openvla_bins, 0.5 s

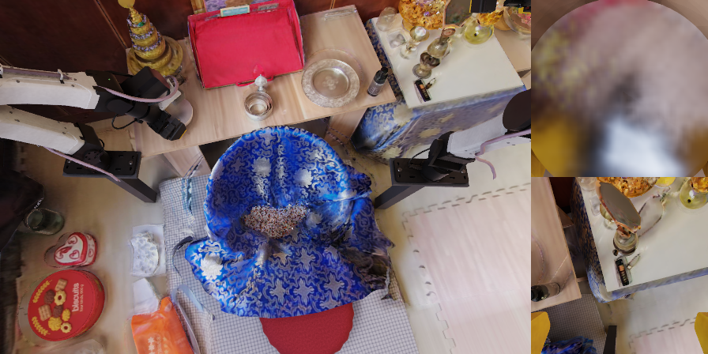R 514 -371 662, 2 -15 99, 100 3 -1, 94. L -289 -169 902, 23 5 97, 75 63 -21, 94. Camera 816, 0 -32 -95

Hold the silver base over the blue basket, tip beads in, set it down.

128 128 128 128 128 128 255 119 133 116 128 128 128 255
